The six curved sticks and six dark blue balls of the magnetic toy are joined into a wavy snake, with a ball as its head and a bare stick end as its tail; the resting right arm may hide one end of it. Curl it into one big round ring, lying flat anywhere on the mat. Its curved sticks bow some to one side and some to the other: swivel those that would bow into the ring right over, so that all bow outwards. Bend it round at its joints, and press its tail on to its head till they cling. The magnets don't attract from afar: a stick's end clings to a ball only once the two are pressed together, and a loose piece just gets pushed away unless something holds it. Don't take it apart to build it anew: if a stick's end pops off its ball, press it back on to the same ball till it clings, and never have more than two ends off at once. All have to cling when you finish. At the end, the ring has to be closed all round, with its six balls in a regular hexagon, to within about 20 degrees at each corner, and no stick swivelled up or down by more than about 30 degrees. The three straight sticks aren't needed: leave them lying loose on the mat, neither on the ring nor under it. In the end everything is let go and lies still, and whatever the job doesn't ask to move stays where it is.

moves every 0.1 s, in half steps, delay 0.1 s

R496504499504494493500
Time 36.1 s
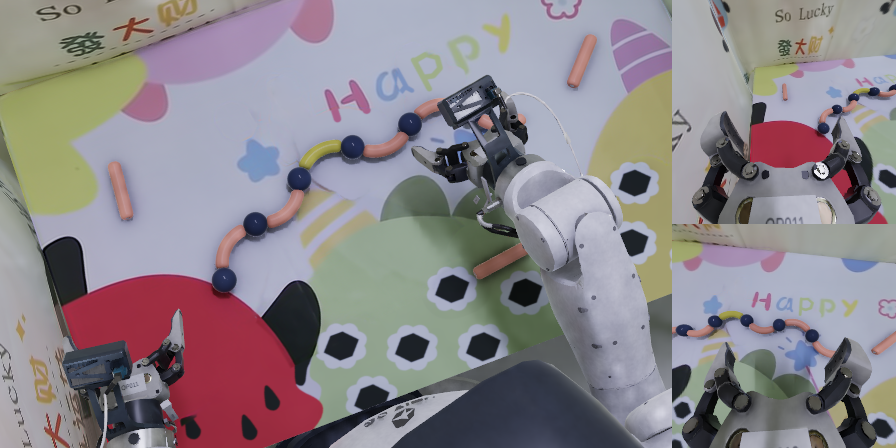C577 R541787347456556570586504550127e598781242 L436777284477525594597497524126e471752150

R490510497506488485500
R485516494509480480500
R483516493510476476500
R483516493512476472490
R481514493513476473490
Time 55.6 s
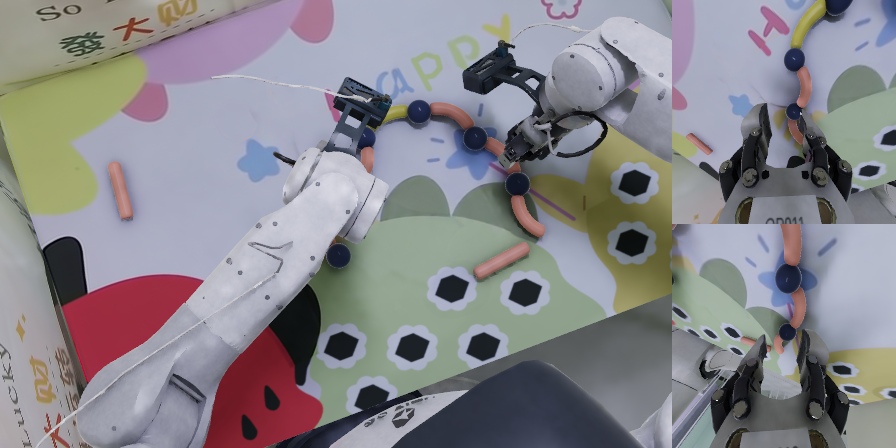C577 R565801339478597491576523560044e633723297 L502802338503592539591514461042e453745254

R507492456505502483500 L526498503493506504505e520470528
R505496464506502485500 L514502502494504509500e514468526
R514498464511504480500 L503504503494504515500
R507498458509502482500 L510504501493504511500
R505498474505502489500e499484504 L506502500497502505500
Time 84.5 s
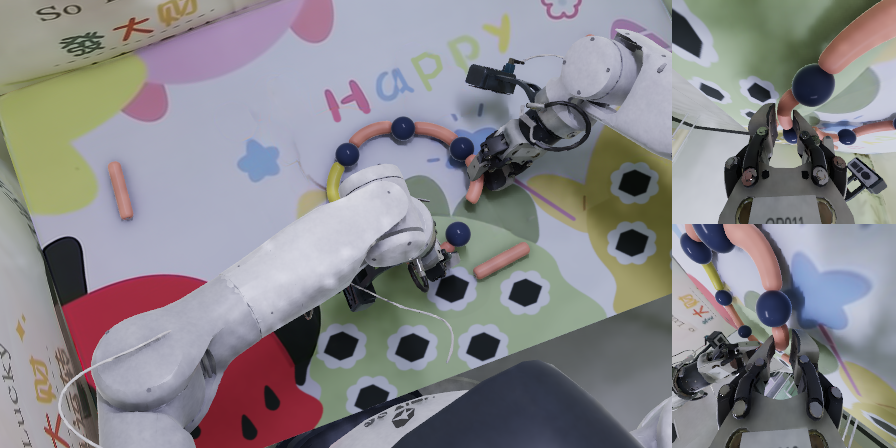C577 R552810337441576471577563511019e626725303 L541811308533594499460515590020e457734263

R493504496495492519490 L521508506489488511490e559526497
R495504497496492515490 L520508503488488507490
R496506499497492512490 L513510506490490506490
R499506498497494512490 L511510505492492506490
R496506499498496508490 L508510502495494505490
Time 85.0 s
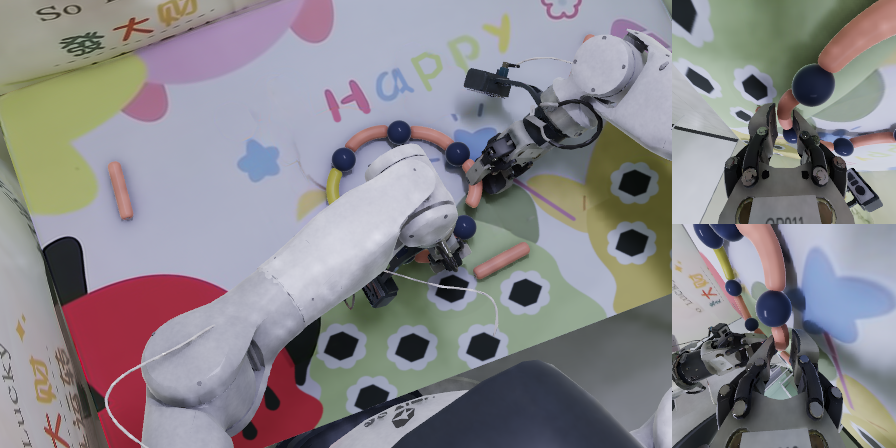C577 R552811335434565464565574514019e623730303 L544813310525597493450519584020e469737263

R498506499498496508490 L508510502495494505490
R496506499497494510490 L505512503492492506490e536508495
R498506499498496506490 L506510502495496505490e529510493
R498504501 L505506497
L501502496
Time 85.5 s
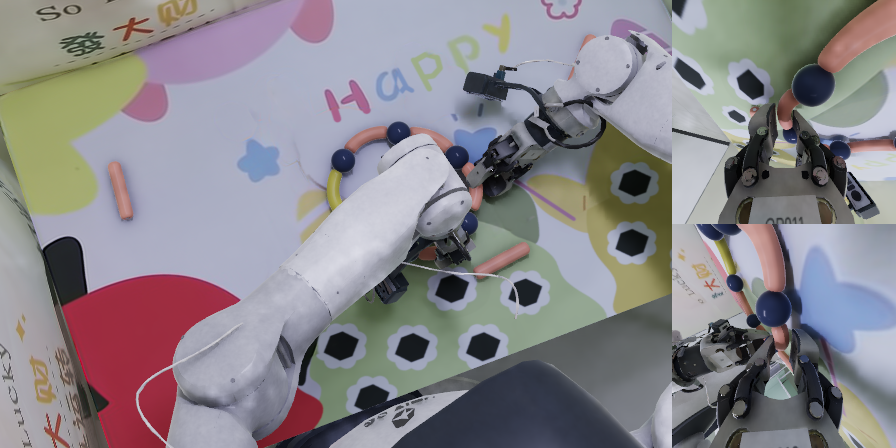C577 R552813335431561460560578515019e619733304 L546815312521597490445520581020e477737263

R496500501 L501502496
R496498501 L501502496
R496498501 L501502496
R496498501
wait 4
R498502501500510500490 L499502502501488498490
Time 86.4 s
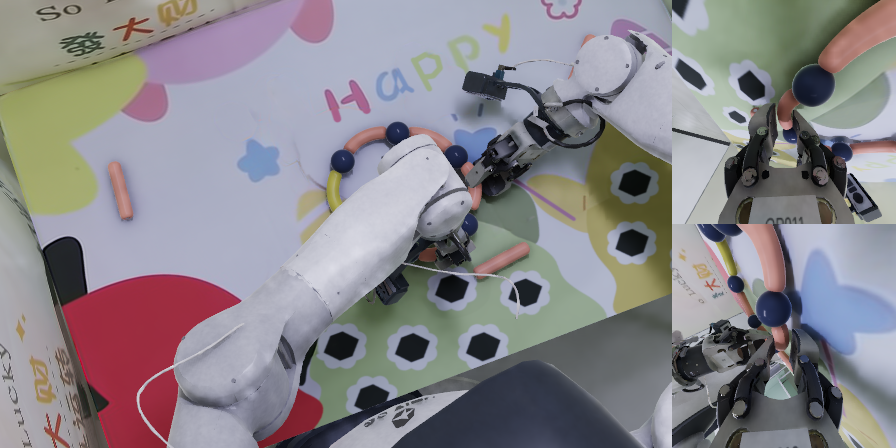C577 R552813335431560460560579516019e620733304 L546816312521597490445520581020e477737263

R494504500500520500490 L497504505501478498490
R499504498500520500490 L492506506498478499490
R499502496500516500490 L494504509500482500490
R500502494498510499490 L498502508500490500490
R500500492 L500502506
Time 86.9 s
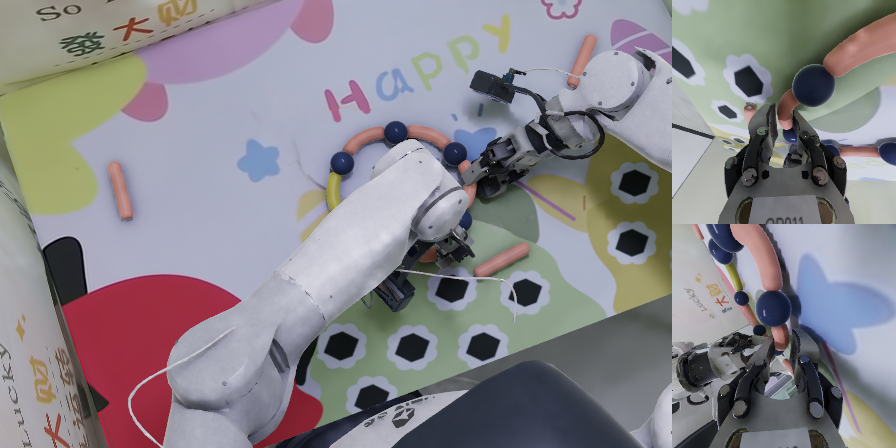C577 R550813336426560470561579507019e625732301 L545816313523597493434521572020e475739262

R498500491 L502500507
R497500489 L502498509
R497500489 L502498509
R497500489 L503496511
R497500489 L503496511
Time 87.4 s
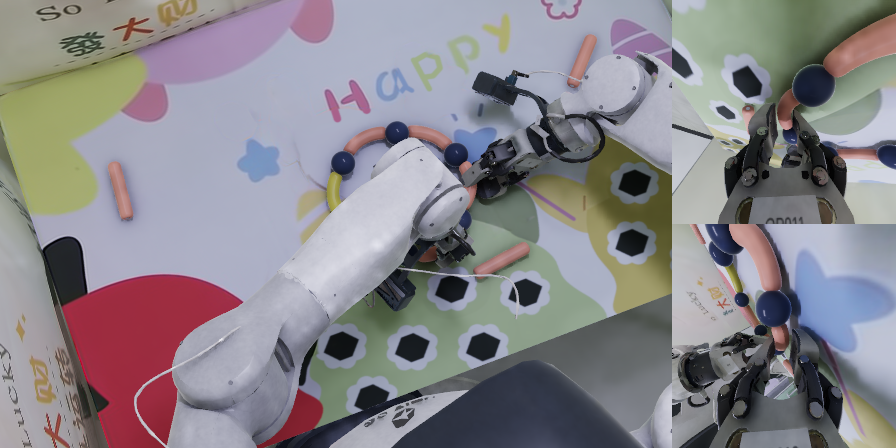C577 R550813335426561472562578506019e626732300 L545817313522597492433521571020e476739262

R495500488 L502496509
R494496490498496499518 L502496509
R492492490498496499518 L500494506
R494494492499498502513 L499496504
L496500499
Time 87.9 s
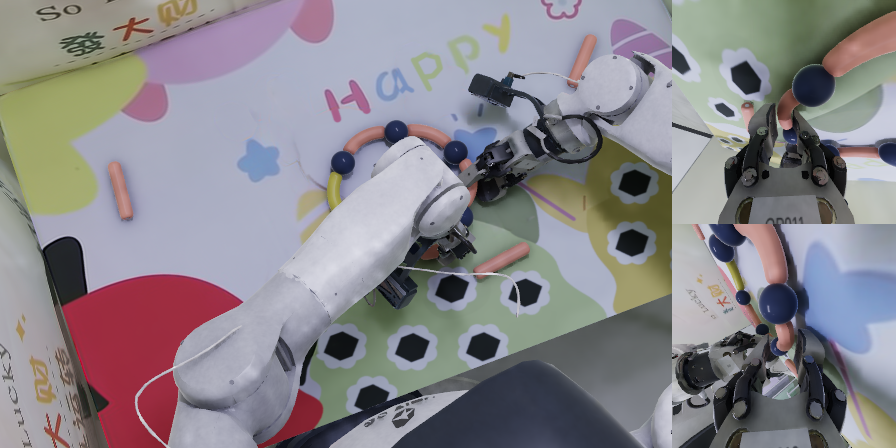C577 R549812334426560470561579507036e626731300 L546817314523597493433521571020e476738262

L497500495500506500490
L498500493500512500490
L498500493500514500490
L498502493499512502490
L497502495499506502490
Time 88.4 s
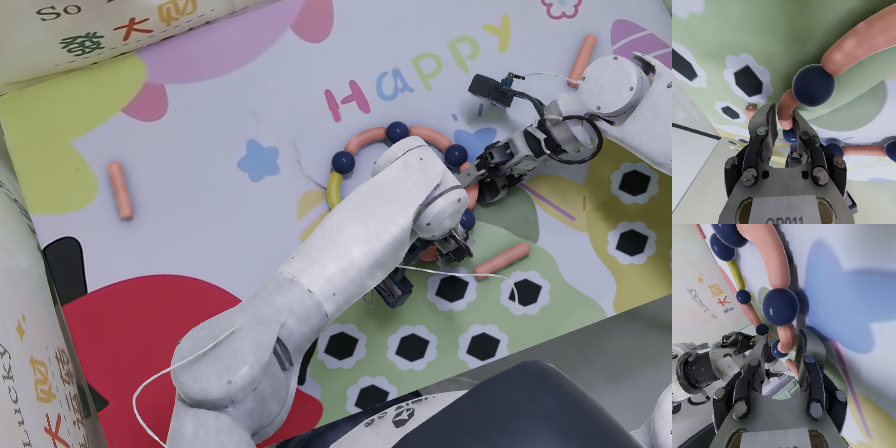C577 R549812334426560470561579507036e626731300 L546816313523597491439521576020e476738263

L497502497
hold
hold
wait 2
R500502500501500498491
R500500500500500500491
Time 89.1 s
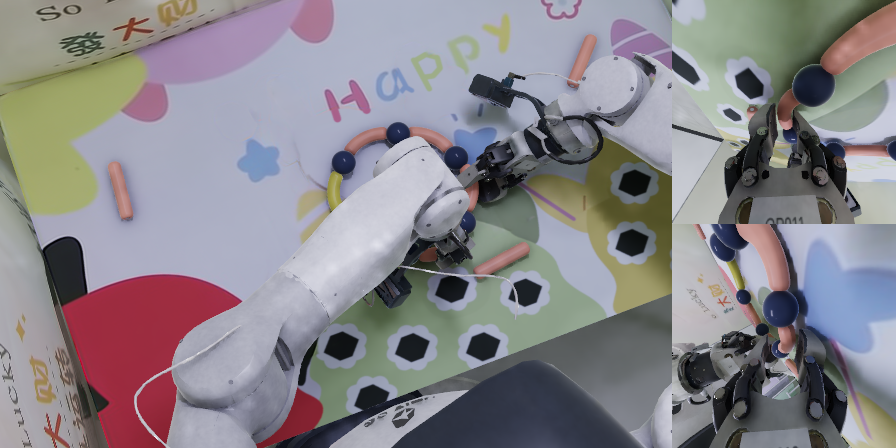C577 R549812334426560471561579507035e626731300 L546816312522597491440521577020e476738263

R500498500500500500494
hold
hold
hold
hold
R501502502500500500480
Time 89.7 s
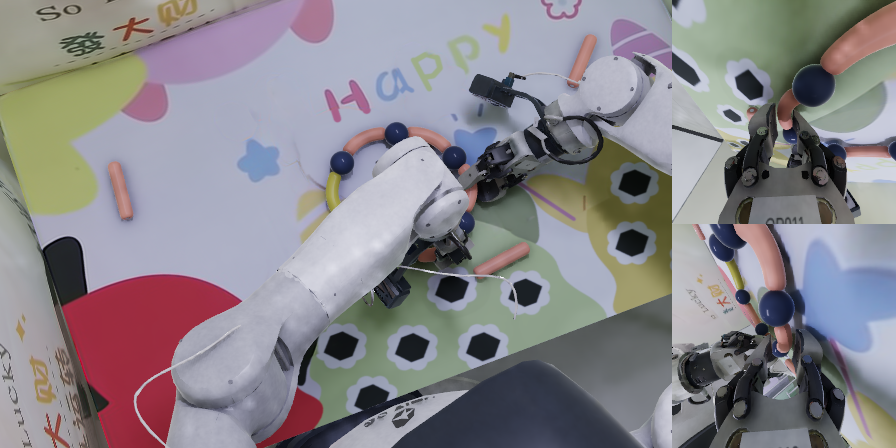C577 R550812334426560471561579507028e626731300 L545817312522597491440521577020e476738263

R505504503500500500480
R505506503500498500489
R505506503500500500490
R503506505500502500490
R503504503
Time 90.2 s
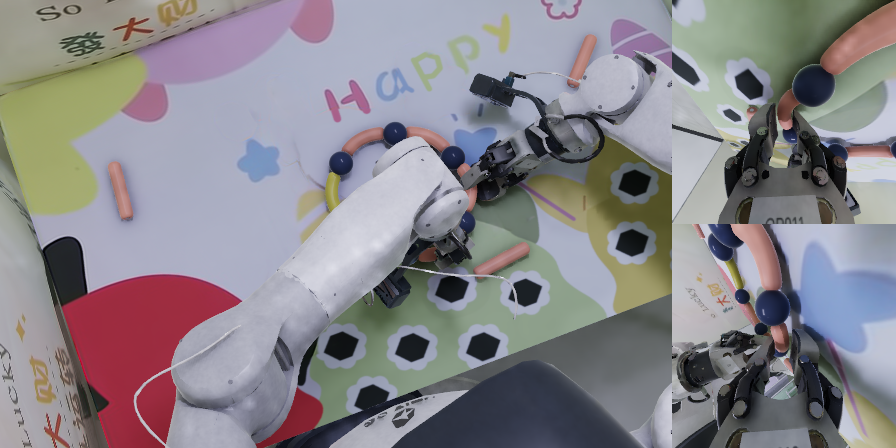C577 R550813334426560470561579507020e626732301 L546817312522597491440521577020e476738263

R503504503
R503502503
R503502503
R503502503
R503502503
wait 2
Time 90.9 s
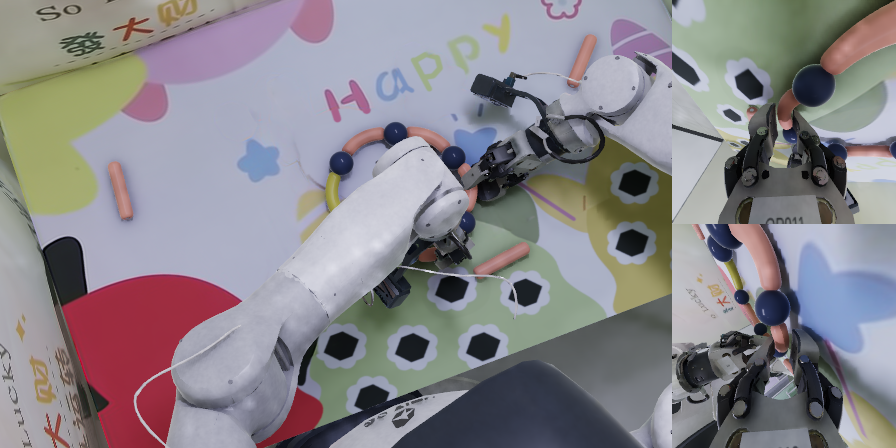C577 R551813335426560471561579507020e626732301 L545817312522597491440521577020e476738263

hold
hold
hold
R498496499494500500490 L499498504501494498490
R498494501488502499490 L497498505502486499490
R498496501490502499490 L497498505501486498490
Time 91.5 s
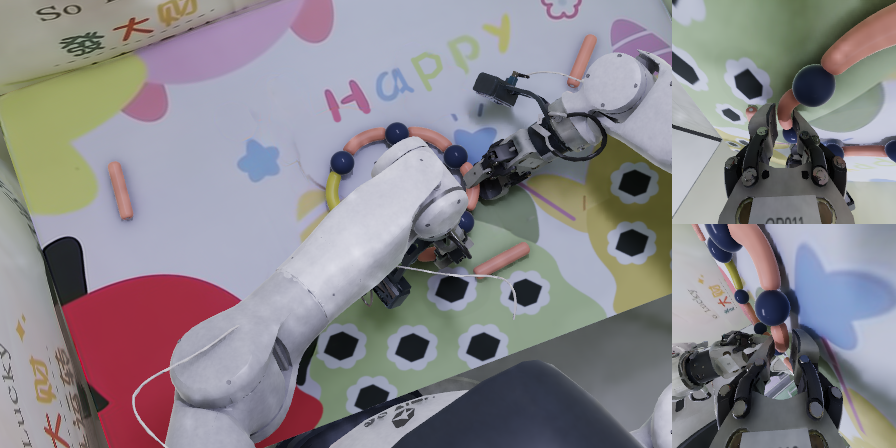C577 R551813335426559469561579504020e625732301 L545816313522597492438521575020e475738263

R498496501492502500490 L501500502501488496490
R496498499 L503500503501492498490
R495500497 L504500501
R493502494 L505500503
R494502492 L505500505
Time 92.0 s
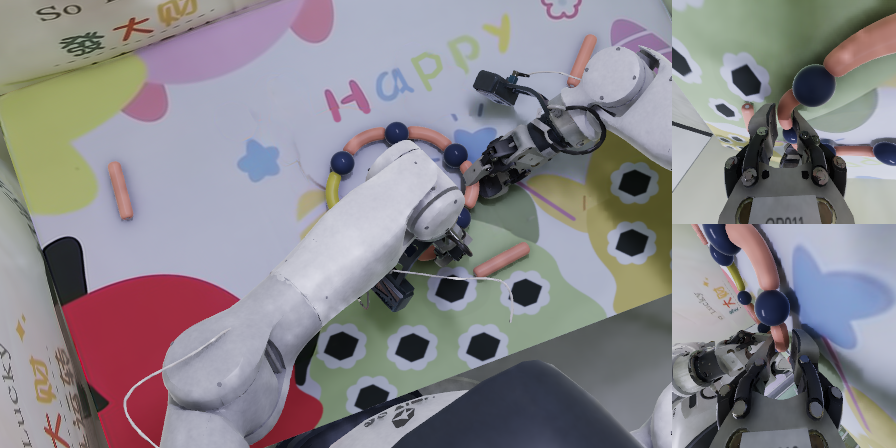C577 R551812335425558468562579499020e624733301 L545816314524597494433521571020e474739262

R494502492 L504498507
R494500490 L504496507
R496500491 L505496505
R496500493 L505496505
R496500493 L503496503
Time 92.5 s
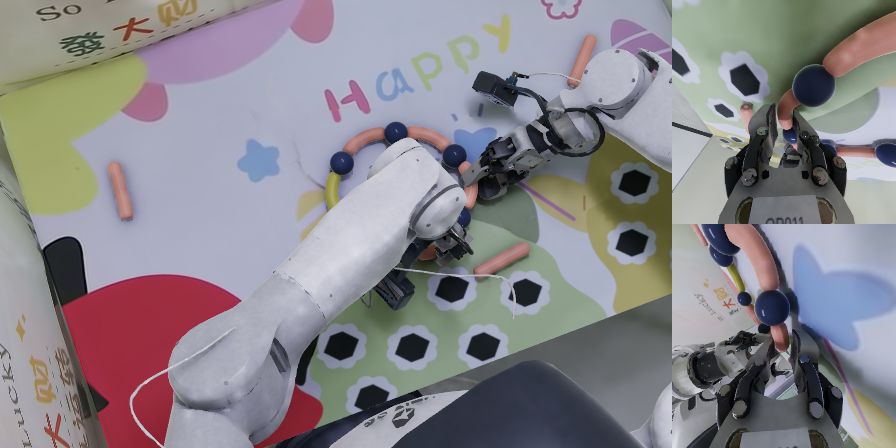C577 R550812335425558469562579499020e624732301 L545817314523597493433521571020e475739262

R497500495 L501496502
R497500495 L501496502
R497500495 L501498502
R499500496
R499500496 L501498502
R499500498
R499500496
R499500496
R499500496
R497500495
R497500495
R499500496
R499500496
R499500496
R499500498500500500515
R499500498500500500515 L500498500
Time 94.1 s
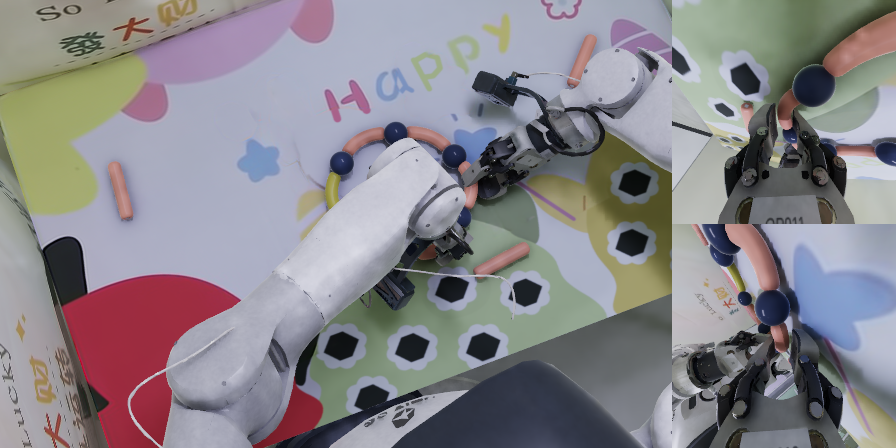C577 R550812335425558468562579499021e624733301 L545816314524597494433521571020e475739262

R501500498500500500510
R503498505 L495502495
R503498505 L498502493500506500490
R503498505 L499502489500512500490
R503500503 L499504489499514502490
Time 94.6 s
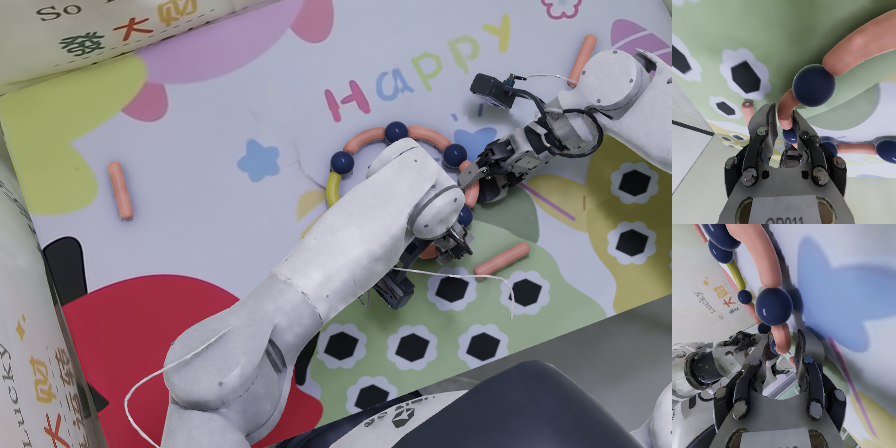C577 R550812334425558467561579499032e624732301 L546816314525597494435521573020e474739262

R503500503 L498504491499514502490
L500502494499508502490
L499502498
hold
L499502498
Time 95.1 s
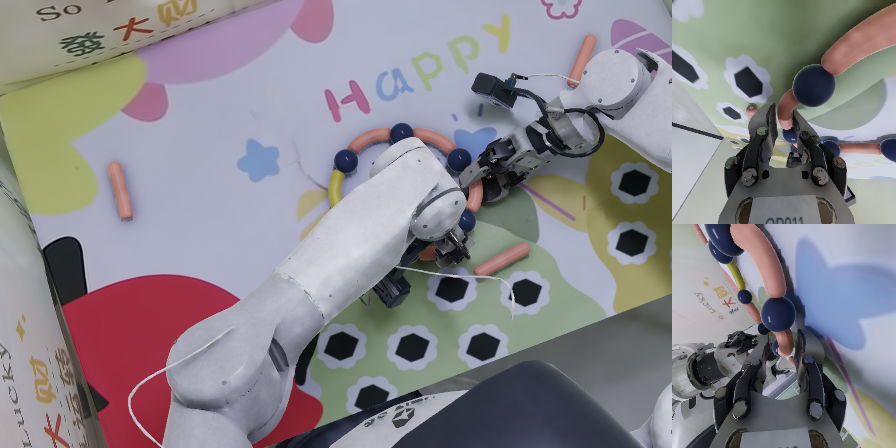C577 R550812334425558468562579499032e625732301 L546816313524597492440521577020e475738263

L497502497
L499502498
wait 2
R514488508 L499502498
R529476514 L501504498
R542462521500500500516 L501502498500500500517
R548454523500500500516 L501500498500500500517
R548448523500502500510 L496480499500500500525
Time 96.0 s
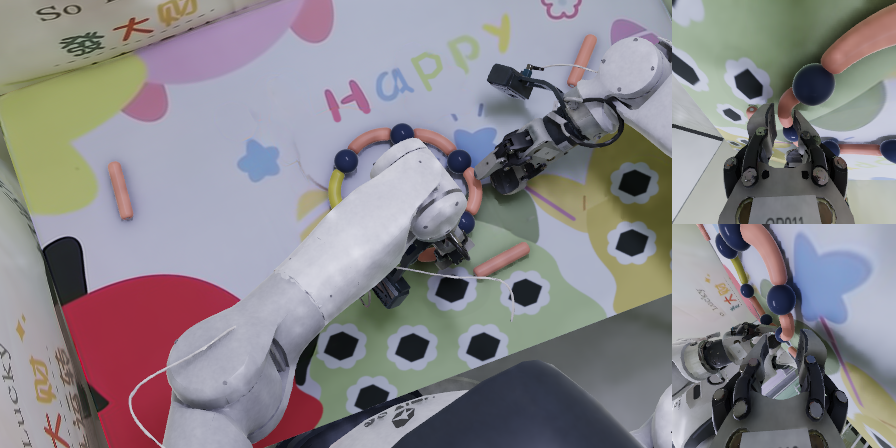C577 R557807336426558467562579499042e627730300 L545816312523597492440521577028e474738263

R546448520 L491460502500500500515
R527458509 L493440504503500497508
R510474501 L496438501
R502486494 L498454499
R501492498 L505462497
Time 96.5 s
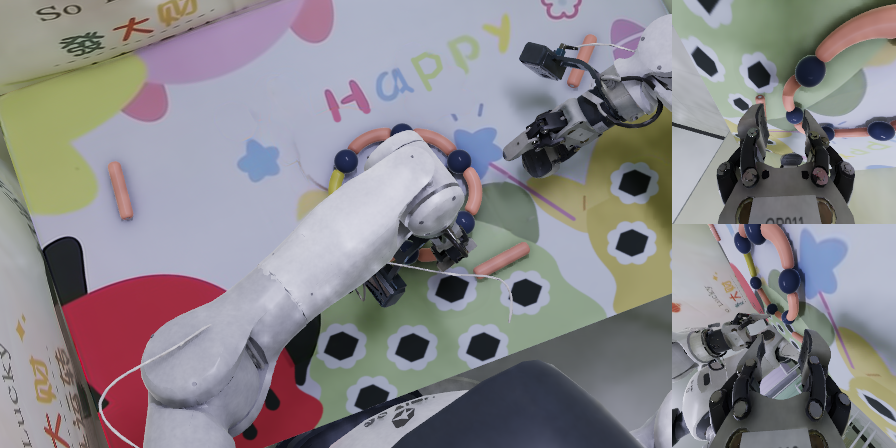C577 R564797339425558468562579499048e632726298 L544805312524597492440521578048e468736264

L505466495
L505468495502498499500
L503472497
L503478497
L502484499
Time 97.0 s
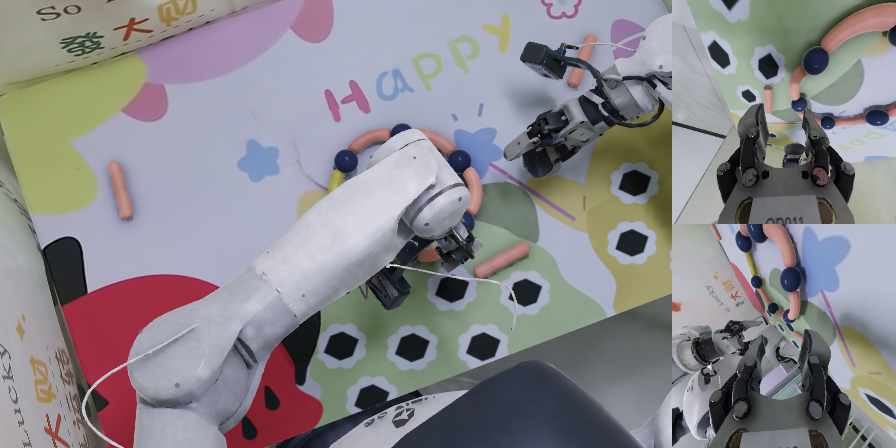C577 R564797339425558467562579499048e632725297 L544799310524597493440520577048e466735264

L505490497503500497500
L508492494
L510494492503500497500
L511496490
L508498494502498499500
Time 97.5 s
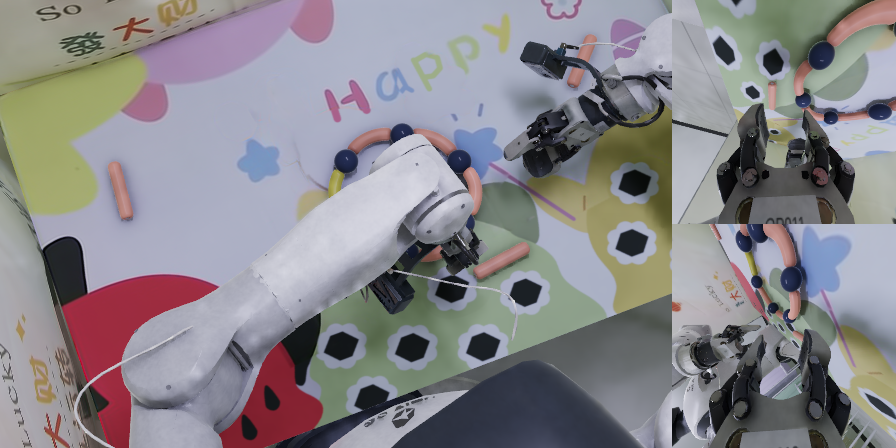C577 R564797339425558467562579499048e632725297 L546797309525597495440520578048e465735264

L505500497
Re499490504
Re499490504
hold
hold
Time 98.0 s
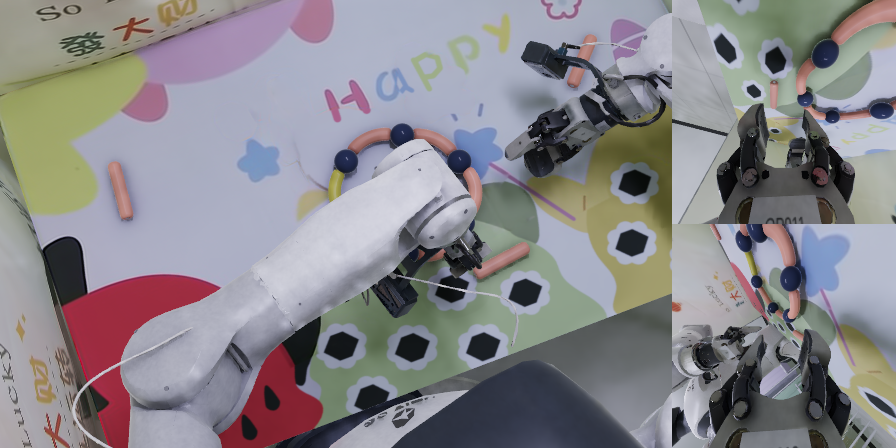C577 R565797339426558467562579499048e632724298 L547796308526597496440519577048e464735264

hold
hold
hold
hold
hold
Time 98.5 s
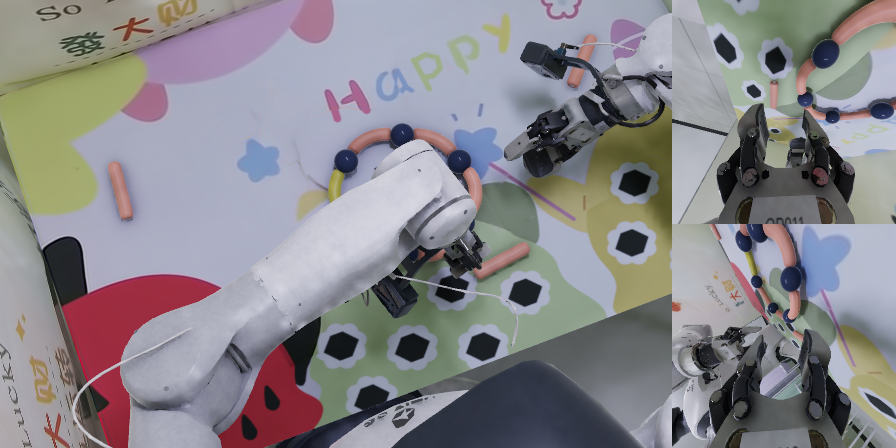C577 R564797339425558467562579499048e632724298 L547796308526597496440519577048e464735264

hold
hold
hold
hold
hold
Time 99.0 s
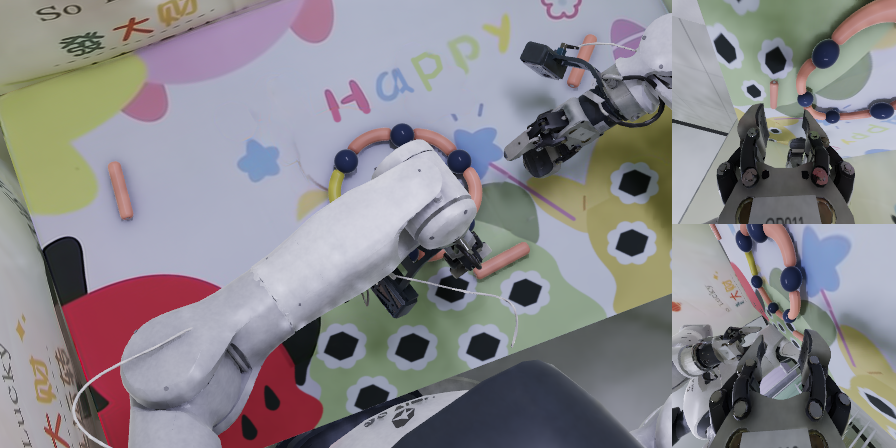C577 R564797339425558467562579499048e632724298 L547797308526597496440519577048e464735264

hold
hold
hold
hold
hold
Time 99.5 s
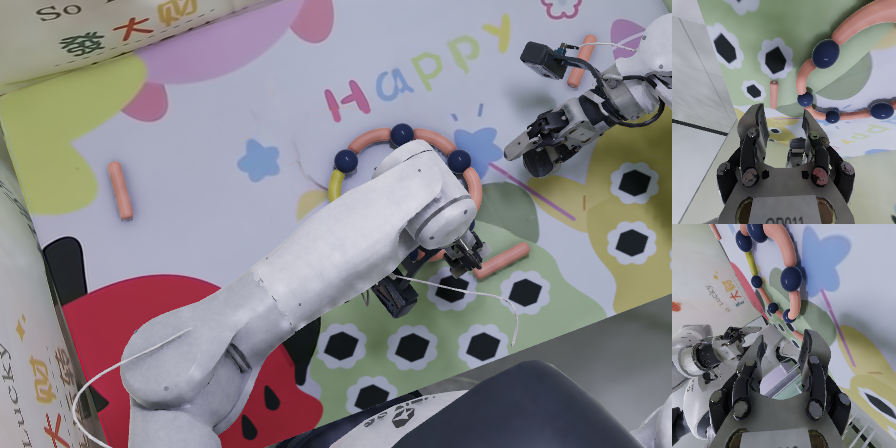C577 R564797339425558467562579499048e632724298 L547797308526597496440519577048e464735264

done
